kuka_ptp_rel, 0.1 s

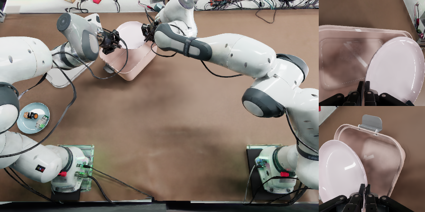R joints 50 48 -8 -65 27 141 49, 604 121 212, 18 49 -85, -30 -79 -53, 3. L joints -25 5 1 -132 -37 163 -43, 567 264 214, 35 -34 -88, 68 -55 48, 3. Camera -46 37 1051, 32 2 -95, 0 -100 -2

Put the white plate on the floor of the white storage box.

R: PTP_REL {A1 0.01, A2 -0.10, A3 0.03, A4 -0.16, A5 0.01, A6 0.05, A7 -0.04}
R: GRIP(0.4)
L: PTP_REL {A1 -0.15, A2 0.07, A3 0.15, A4 0.09, A5 0.01, A6 -0.01, A7 0.06}
L: GRIP(0.0)
